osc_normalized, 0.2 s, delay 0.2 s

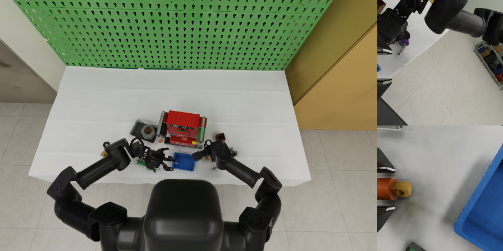R 415 -158 18, 1 -3 -100, 91 41 0, 42. L 296 67 239, -23 -83 -51, -79 47 -40, 33. Camera 70 -6 1249, 42 0 -91, 5 -100 2

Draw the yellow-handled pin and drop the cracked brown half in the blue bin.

[-0.006, 0.004, 0.113, 0.000, 0.000, 0.000, 0.19, 0.000, 0.000, 0.000, 0.000, 0.000, 0.000, 0.36]
